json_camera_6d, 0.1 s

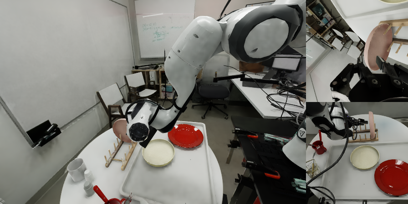R -119 138 765, -20 9 98, -58 79 -19, 43. Camera 670, -7 -89 -44
{"arm": {"position": [-0.119, 0.138, 0.765], "rotation": [0.788, 0.607, 0.103, -0.582, 0.790, -0.193], "gripper": 0.043}}

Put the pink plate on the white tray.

{"arm": {"position": [-0.120, 0.138, 0.780], "rotation": [0.791, 0.604, 0.100, -0.580, 0.791, -0.194], "gripper": 0.043}}
